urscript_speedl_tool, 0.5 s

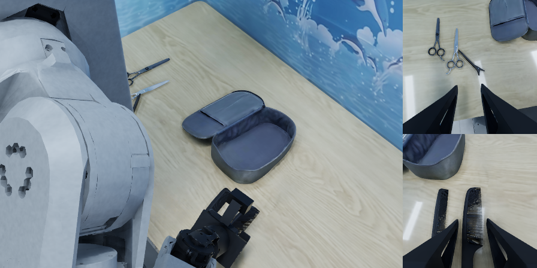R 62 930 468, 40 71 58, 77 8 -63, 49. L -236 835 761, 53 80 27, 52 -6 -85, 38. Camera 948, 0 79 61, 100 0 0

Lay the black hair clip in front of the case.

speedl(in_tool([0.072, 0.069, -0.071, -0.09, 0.01, -0.01]), a=5) # right
rq_move(114) # right
speedl(in_tool([0.007, 0.005, 0.033, 0.10, -0.07, -0.46]), a=5) # left
rq_move(160) # left
